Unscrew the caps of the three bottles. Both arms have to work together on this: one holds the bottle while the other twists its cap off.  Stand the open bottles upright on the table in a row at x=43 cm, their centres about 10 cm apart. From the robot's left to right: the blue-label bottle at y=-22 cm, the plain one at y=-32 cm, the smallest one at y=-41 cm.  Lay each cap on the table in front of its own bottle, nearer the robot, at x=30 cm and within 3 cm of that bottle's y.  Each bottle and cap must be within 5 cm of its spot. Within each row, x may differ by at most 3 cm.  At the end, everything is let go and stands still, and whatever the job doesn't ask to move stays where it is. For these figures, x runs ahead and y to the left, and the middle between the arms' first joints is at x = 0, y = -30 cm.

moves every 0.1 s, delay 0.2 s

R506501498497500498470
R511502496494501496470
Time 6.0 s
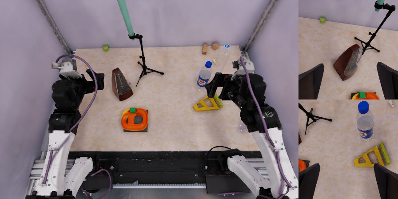C560 R563666362480542589597523511084 L435660372512515598596474493088

R525504490487501491479
R534500485482501488500
R546501479476500483500
R551507473469499480500
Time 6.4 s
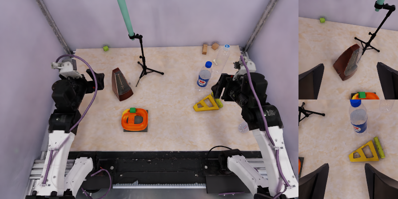C560 R572667361490554584599516502058 L435660372512515598596474493088

R554514467464497479500
R555517463461497479500
R553520459461494481500
R552519457461492482500
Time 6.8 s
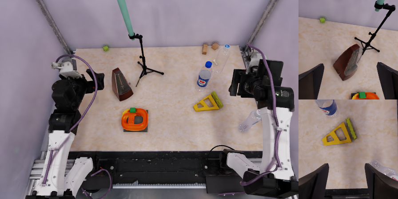C560 R590670356505579561600497496058 L435660372512515598596474493088

R547523459462488487500
R541525463463486492500
R529526470468486498500
R520523477473487502500
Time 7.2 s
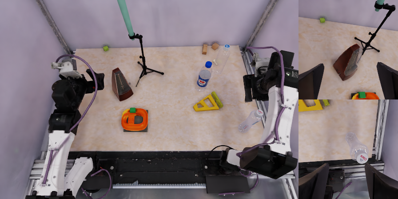C560 R604678348512594533599486503058 L435660372512515598596474493088

R510516484481490504500
R505510489487493504500
R501503492492495502500
R499499493495497501500
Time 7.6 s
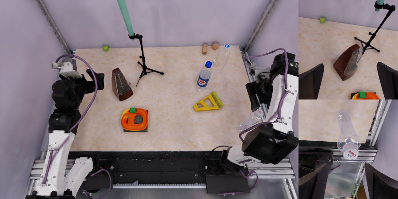C560 R610686344507599512598491515058 L435660372512515598596474493088

R499497493497498501500
R499497494497499501500
R499497494
R498497494
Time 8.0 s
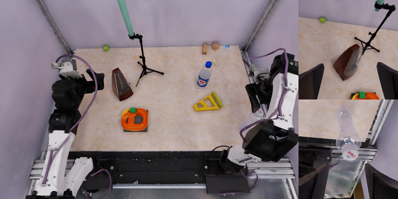C560 R610686344507599510598491518058 L435660372512515598596474493088

R499497496
R500497497
R500498499
hold
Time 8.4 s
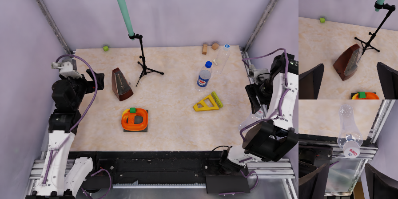C560 R609686342506599508598493518058 L435660372512515598596474493088

hold
hold
hold
R503505502498501501500
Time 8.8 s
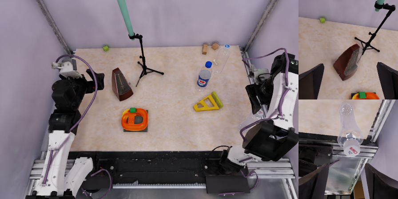C560 R610686342505600507598493518058 L435660372512515598596474493088

R505510502496501503500
R507520503493502505500
R508526503491502507500
R505524502494502505500
R502521501497501504500
R498514500
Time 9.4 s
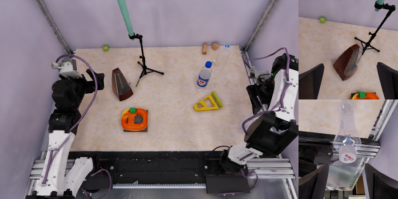C560 R613692343501600498599499516058 L435660372512515598596474493088

R497509500
R497506501
R497505500
R497505499
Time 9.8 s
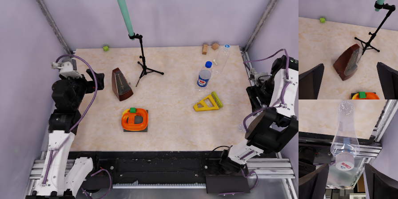C560 R613693343501600498599499515058 L435660372512515598596474493088

R497505499
R497503500501500501460
R498501501501500501460
R499499501501500500460
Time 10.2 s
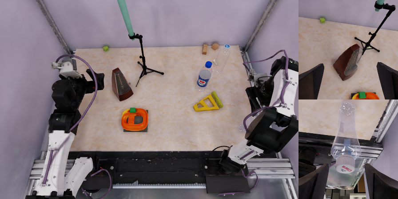C560 R612695343499600497599501516047 L435660372512515598596474493088

R499499500501500500472
R499496500501500500472
R499493501502500499472
R496487502503503498490
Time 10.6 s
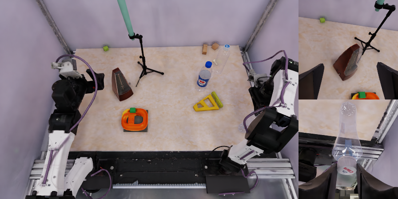C560 R612695343499600497599501516029 L435660372512515598596474493088

R493481504505506497490
R486473509508512497490
R479467512511518497490
R464466517513525499490 L504502498501501501500
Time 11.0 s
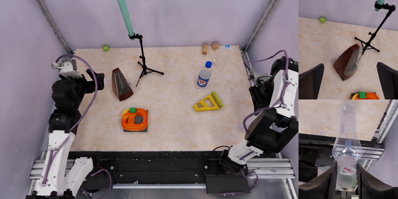C560 R612693344500600501599500512029 L435660372512515598596474493088

R454469519513531501490 L507505497501503503500
R442473521513536505490 L515511493503506506500
R437477522513539508490 L522514490506508509500
R431481522511541512490 L532518485509512513500
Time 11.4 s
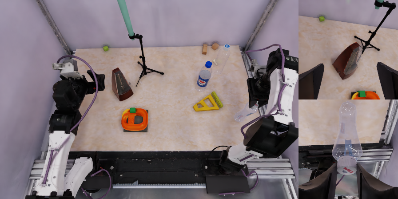C560 R600684350503599514600498491029 L437662372514517598596475491088

R428482523511542514490 L537519483512514515500
R426484524509541517490 L540519482514515518500
R425486524508541518490 L540520483516515519500
R424488523507539519490 L540519483516515519500
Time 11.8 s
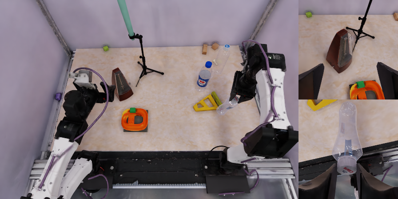C560 R578681355497598520591510461029 L449673365529515595595487473088

R423489523505538519490 L539519484517514519500
R422491521504536520490 L539518484517514518500
R423493519501535520490 L539519483518514518500
R422496516499533519490 L538518483518513517500
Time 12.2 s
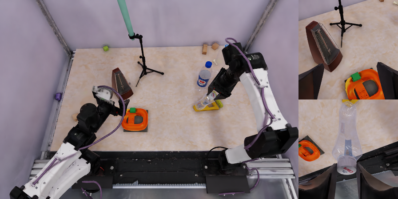C560 R552679359486596526571528435029 L466686357548514586586511450088

R422499513497531519490 L539519483518513517500
R422502509495528517490 L536517488516511514500
R423503507494526516490 L532517493515510512500
R433504505494522514490 L525511499513507508500
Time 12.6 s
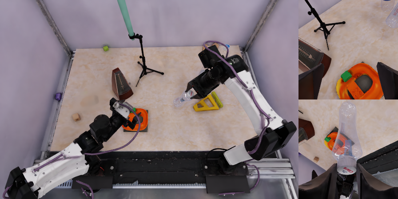C560 R529678359476593527549536421029 L479697349561515578571532437088

R441502505495519512490 L520506502512506505500
R456499507497516509490 L515495505511503500500
R466498507499513507490 L511491507509502497500
R477496508500509505490 L507489505507501496500
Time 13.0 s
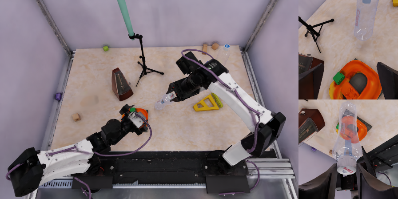C560 R514680357471593524534534412029 L485704350564517575564542435088

R485495509502507503490 L505488503506501496500
R490495509502505502490 L503489502505501497500
R491496509503503501490 L502492502504501498500
R491496508503502501490 L501496501
